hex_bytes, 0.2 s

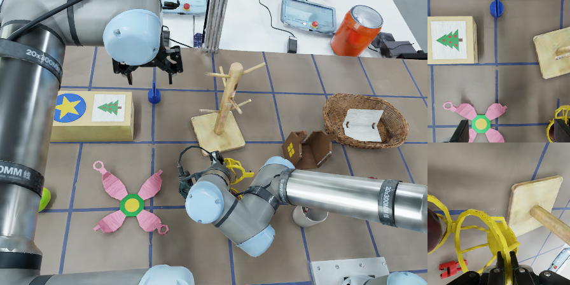R 143 806 393, 26 73 63, -36 -53 77, 9. L -71 568 489, 4 100 5, 99 -5 10, 88. Camera 954, 12 86 50, 99 -14 0

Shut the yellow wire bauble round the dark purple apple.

7FA7AB7AA6EE7AF865FFF800800800800800800000
